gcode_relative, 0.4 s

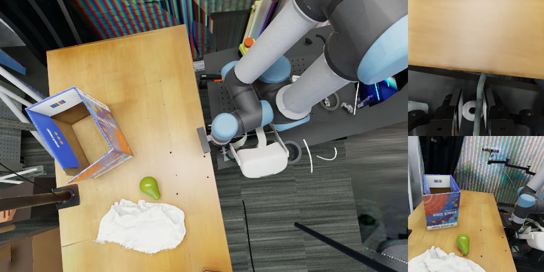R 183 200 -57, 0 1 -100, 22 -98 -1, 18. Camera 254 340 899, -1 -17 -98, -100 8 0

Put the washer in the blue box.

G91 G1 X0.5 Y4.5 Z-0.9 A0.0 B-0.1 C-4.5 S16.5
